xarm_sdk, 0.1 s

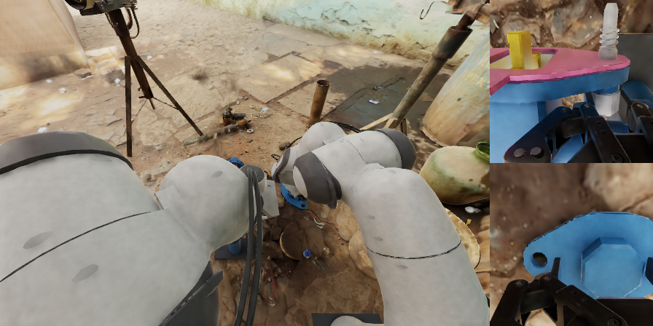R 587 -270 34, -3 -2 -100, 86 51 -3, 88. L 387 -14 173, 6 3 -100, -100 -4 -6, 29. Camera 60 -12 919, 64 1 -76, 1 -100 -1
right.set_servo_cartesian([587.4, -269.9, 33.7, -178.1, 0.0, 120.5])
right.set_gripper_position(850)
left.set_servo_cartesian([386.7, -14.1, 172.9, -176.3, 1.8, -87.8])
left.set_gripper_position(286)

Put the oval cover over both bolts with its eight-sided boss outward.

right.set_servo_cartesian([598.7, -271.3, 21.8, -179.7, 0.3, 119.6])
left.set_servo_cartesian([387.8, -16.0, 173.8, -176.2, 1.6, -87.8])
left.set_gripper_position(0)
